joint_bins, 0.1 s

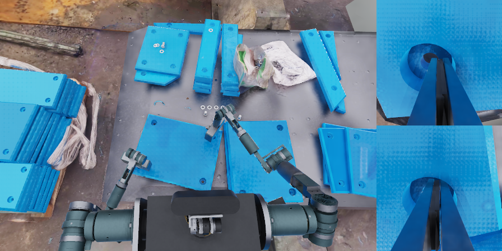R joints -56 92 57 -58 18 90 -25, 478 -131 39, -5 1 -100, 81 -59 -5, 0. L joints -76 -91 122 -117 7 107 -9, 294 307 51, -3 0 -100, -36 -93 1, 0. Camera 27 42 1396, 36 -2 -93, -3 -100 1

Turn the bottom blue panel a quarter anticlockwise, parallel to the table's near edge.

128 128 128 128 128 127 129 0 130 127 129 126 130 128 126 0
